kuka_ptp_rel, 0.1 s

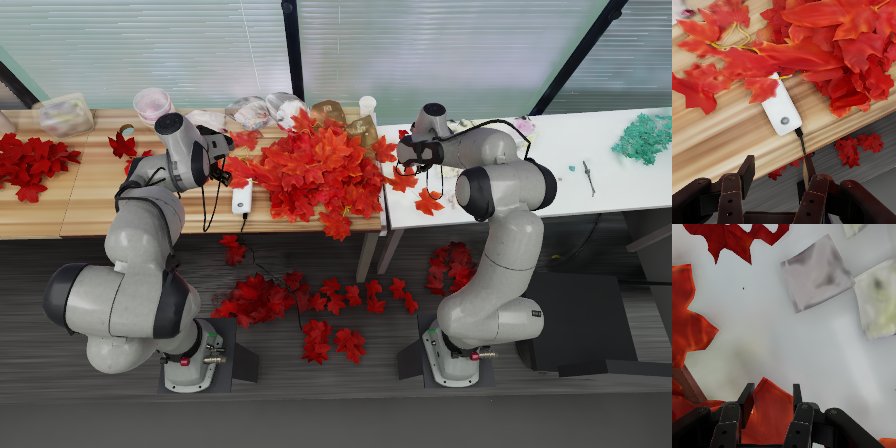R joints -2 34 9 -109 -7 141 35, 630 -348 52, 0 0 -100, -40 -91 0, 40. L joints 38 -23 -47 -143 -26 133 35, 469 328 258, 15 -8 -99, -44 -90 0, 51. Camera -175 -14 1323, 41 -3 -91, -2 -100 2

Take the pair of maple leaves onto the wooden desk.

R: PTP_REL {A1 0.50, A2 -1.24, A3 -0.18, A4 -0.35, A5 0.70, A6 -0.83, A7 1.37}
R: GRIP(22.2)
L: PTP_REL {A1 -0.22, A2 -0.02, A3 -0.26, A4 0.01, A5 -0.06, A6 0.05, A7 -0.43}
L: GRIP(51.9)
